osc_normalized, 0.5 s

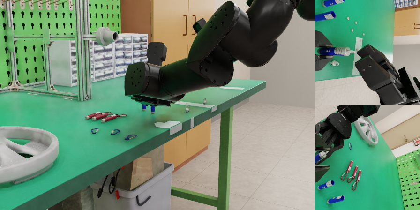R 403 37 126, 51 78 -36, 69 -62 -38, 25. L 407 74 60, 16 -93 -32, -98 -17 0, 13. Camera -173 1087 297, 51 -83 -22, -85 -53 0

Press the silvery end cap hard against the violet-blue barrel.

[0.002, 0.008, -0.067, 0.139, -0.400, 0.346, 0.52, 0.013, 0.000, 0.005, -0.009, 0.001, -0.232, 1.00]
